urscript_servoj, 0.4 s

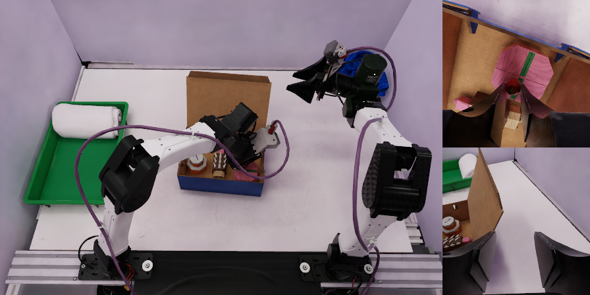R joints -5 100 72 25 -71 -4, 454 -189 270, 41 91 0, 91 -41 1, 49. L joints -48 115 89 -35 15 25, 295 -54 67, 12 -52 -85, -97 -23 0, 17. Camera -178 9 943, 52 1 -85, 1 -100 0
servoj([-0.0874, 1.7478, 1.2634, 0.4373, -1.2407, -0.0627]) # right
rq_move(121) # right
servoj([-0.8447, 2.0117, 1.5582, -0.6193, 0.2566, 0.4410]) # left
rq_move(207) # left

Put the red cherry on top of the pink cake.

rq_move(118) # right
servoj([-0.8446, 2.0277, 1.5525, -0.6048, 0.2740, 0.4496]) # left
rq_move(255) # left
